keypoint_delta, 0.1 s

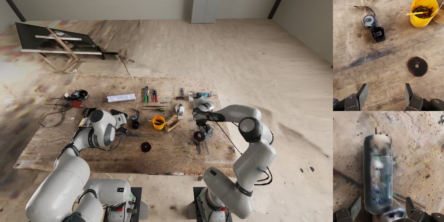R 326 1081 631, 26 90 -35, 50 -43 -75, 78. L -320 844 499, 5 94 33, 94 7 -35, 64. Camera 1149, -1 78 63, 100 1 0

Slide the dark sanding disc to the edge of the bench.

R501464496489498492498504507 L518539529489506473511505491
